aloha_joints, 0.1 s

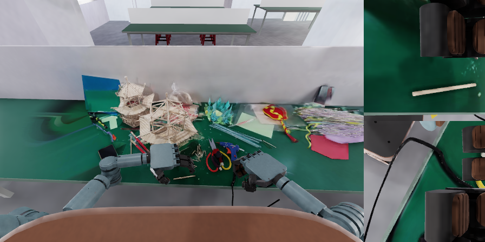R joints 83 -81 75 110 -156 27 -19, 321 -249 97, -19 4 -98, -98 -1 19, 25, tips -73 -78 104, -74 -110 111, -52 -122 109, -14 -82 62, 5 -92 53. L joints -107 -90 -73 56 -100 -67 -68, 363 22 62, -4 -4 -100, 50 -87 2, 95, tips -78 63 115, -96 170 113, -73 184 109, -12 83 61, 8 91 53. Torso joints 105. Base. Camera 57 -2 681, 72 -1 -70, -1 -100 0
[-1.870, -1.570, -1.282, 0.975, -1.753, -1.176, -1.181, 0.65, -0.078, 0.063, 0.115, -0.096, 0.170, 0.113, -0.073, 0.184, 0.109, -0.012, 0.083, 0.061, 0.008, 0.091, 0.053, 1.456, -1.412, 1.304, 1.928, -2.725, 0.464, -0.328, 0.17, -0.073, -0.078, 0.104, -0.074, -0.110, 0.111, -0.052, -0.122, 0.109, -0.014, -0.082, 0.062, 0.005, -0.092, 0.053, 0.105, 0.000, 0.000, 0.000]

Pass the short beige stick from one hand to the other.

[-1.869, -1.575, -1.279, 0.959, -1.752, -1.180, -1.168, 0.64, -0.078, 0.063, 0.115, -0.097, 0.170, 0.112, -0.073, 0.184, 0.109, -0.012, 0.082, 0.061, 0.008, 0.091, 0.053, 1.456, -1.416, 1.306, 1.927, -2.721, 0.465, -0.343, 0.17, -0.073, -0.077, 0.104, -0.074, -0.110, 0.111, -0.052, -0.122, 0.109, -0.014, -0.082, 0.062, 0.005, -0.092, 0.053, 0.105, 0.000, 0.000, 0.000]
